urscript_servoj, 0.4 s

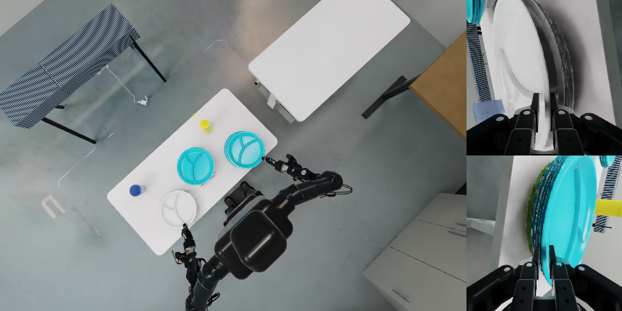R joints -41 -50 58 96 -47 -4 29, 194 -351 84, 78 25 -57, 54 19 82, 14. L joints 30 40 -55 -83 49 -1 -25, 221 355 60, 78 -25 -57, -55 17 -82, 14. Camera 261 -131 1461, 7 -6 -100, -68 -74 0
servoj([-0.7159, -0.8746, 1.0105, 1.6707, -0.8237, -0.0750, 0.4996]) # right
rq_move(214) # right
servoj([0.5181, 0.7047, -0.9620, -1.4537, 0.8601, -0.0155, -0.4417]) # left
rq_move(216) # left

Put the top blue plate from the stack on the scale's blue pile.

servoj([-0.7377, -0.8359, 1.0708, 1.6682, -0.8656, -0.0341, 0.4608]) # right
rq_move(255) # right
servoj([0.7601, 0.8725, -1.0752, -1.6842, 0.8071, 0.0271, -0.4774]) # left
rq_move(156) # left
